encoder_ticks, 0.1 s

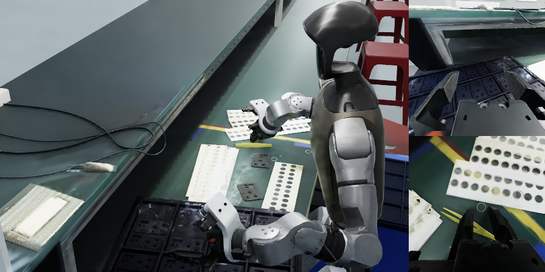R joints 15 -36 -20 -23 92 31 -69, 180 -352 11, 34 -51 -79, -84 -55 -1, 26. L joints -1 42 42 -18 -27 45 -51, 295 280 152, 88 -36 -31, -37 -93 1, 82. Camera 176 995 764, 10 -87 -49, -99 -12 0
2224,1633,1822,1782,3095,2405,1258,26,2032,2522,2522,1841,1736,2557,1467,82

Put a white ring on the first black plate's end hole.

2228,1638,1825,1782,3089,2404,1262,13,2032,2522,2522,1841,1736,2557,1467,82
